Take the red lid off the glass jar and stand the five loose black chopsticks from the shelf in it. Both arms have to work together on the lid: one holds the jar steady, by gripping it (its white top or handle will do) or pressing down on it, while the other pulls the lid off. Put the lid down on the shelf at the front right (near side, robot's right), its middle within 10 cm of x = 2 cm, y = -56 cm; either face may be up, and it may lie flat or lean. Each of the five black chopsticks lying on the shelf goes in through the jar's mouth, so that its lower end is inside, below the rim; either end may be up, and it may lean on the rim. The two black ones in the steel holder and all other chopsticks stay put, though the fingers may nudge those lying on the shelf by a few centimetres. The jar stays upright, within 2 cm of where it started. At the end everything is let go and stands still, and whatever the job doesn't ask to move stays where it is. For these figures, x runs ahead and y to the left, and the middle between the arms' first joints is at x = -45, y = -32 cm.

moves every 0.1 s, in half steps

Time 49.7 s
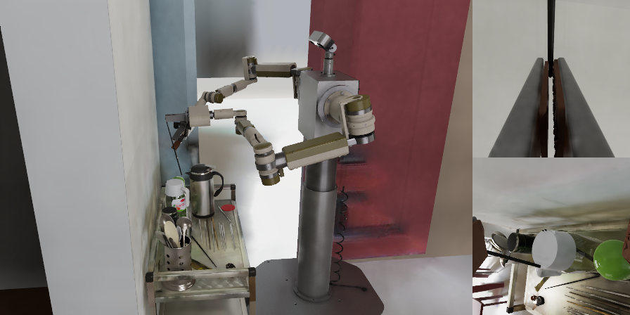C520 R429649713457557430483571568084 L429606675400502491509509401002

L490480508476518516499
L494512498488508508499
L498514500494504502499
L500506498
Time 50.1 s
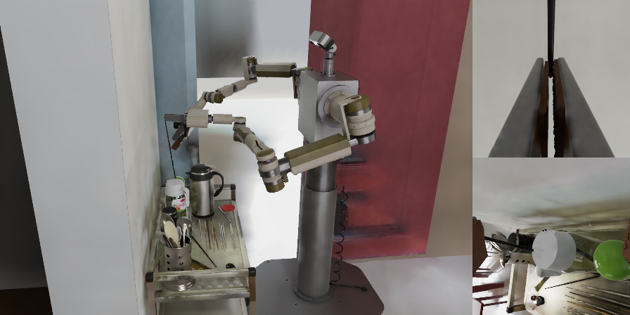C520 R429649713457557430483571568084 L428607675400496498502500400002

hold
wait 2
L500522500
L502546500
L506584500
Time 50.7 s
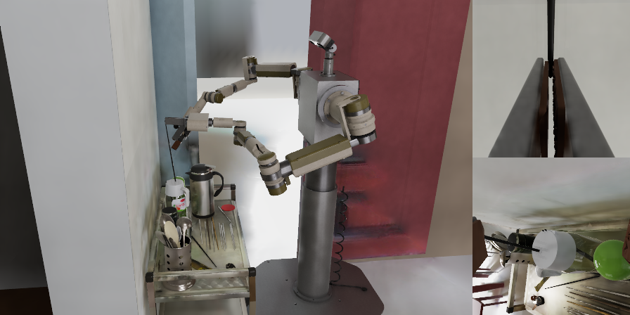C520 R429649713457557430483571568084 L429613675400496498502499400002

L508608500
L510624498
L514628498
L516632500
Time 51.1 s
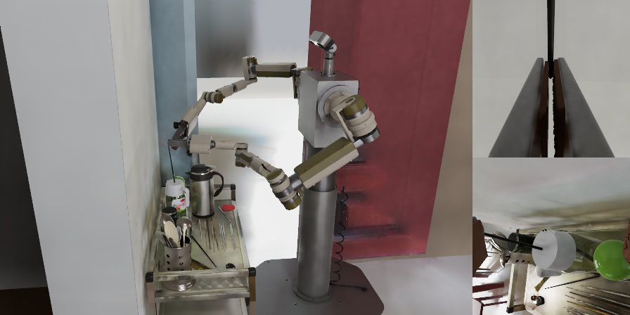C520 R429649713457557430483571568084 L431637675400496498502500400002

L516632500
L516624500
L514616500
L512596500
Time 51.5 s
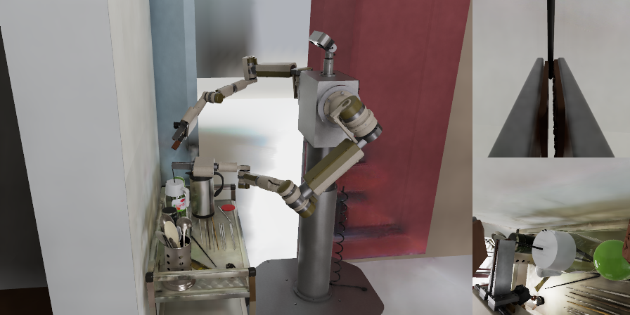C520 R429649713457557430483571568084 L433662675400496498502500400002

L510578500
L508554500
L504534500
L502520500500500500523
